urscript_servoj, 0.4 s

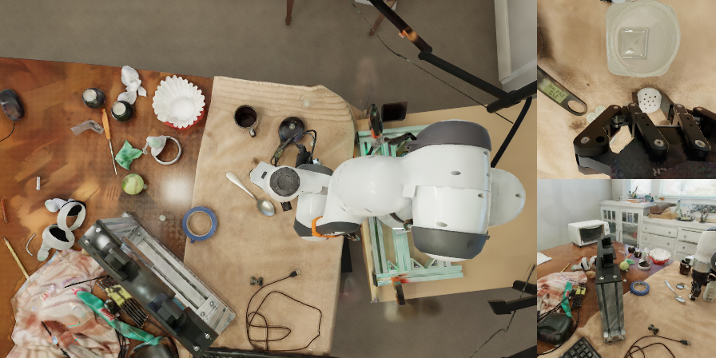R joints -2 7 -9 -161 2 168 -23, 363 -77 15, 0 0 -100, -17 99 0, 38. Camera 401 -13 1252, 0 -8 -100, -100 9 -1
servoj([-0.0366, 0.1275, -0.1623, -2.8048, 0.0342, 2.9265, -0.4088])
rq_move(145)

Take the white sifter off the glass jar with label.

rq_move(61)
